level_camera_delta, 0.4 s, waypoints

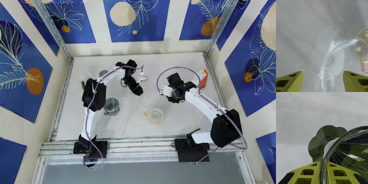R 197 844 471, -2 92 39, 32 -36 88, 5. L -12 875 522, 51 84 -19, 37 -42 -83, 48. Camera 971, -2 86 51, 100 3 0

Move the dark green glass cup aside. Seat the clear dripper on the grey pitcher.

R489500503500495504495 L509531499501497503496
